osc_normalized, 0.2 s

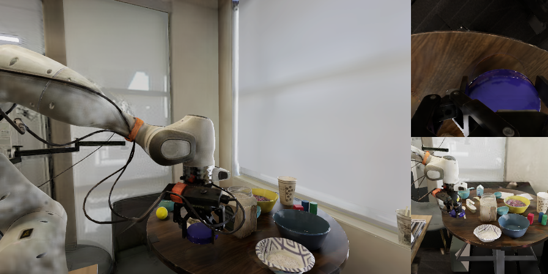R 377 -80 66, 0 1 -100, -72 69 0, 83. Camera 154 -576 390, 44 90 -6, 90 -44 0

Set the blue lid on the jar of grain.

[0.078, 0.045, 0.130, -0.001, 0.000, 0.215, 0.03]
